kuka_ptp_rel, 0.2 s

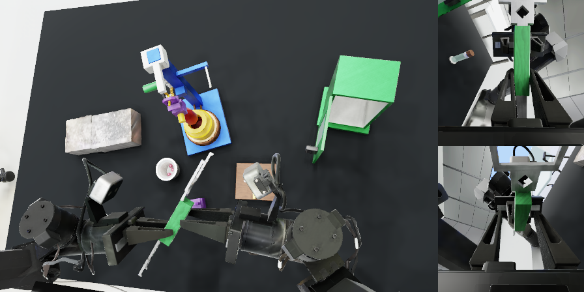R joints 38 83 -29 -69 46 54, 266 -42 266, 15 98 12, 35 6 -93, 39. L joints -51 85 -32 -59 -32 -46, 245 -3 255, 15 -99 1, -35 -4 93, 18. Camera 302 -190 703, 17 24 -96, 5 -97 -23

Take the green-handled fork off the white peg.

R: PTP_REL {A1 -2.05, A2 -2.82, A3 0.97, A4 3.28, A5 1.42, A6 4.57}
R: GRIP(40.3)
L: GRIP(0.0)
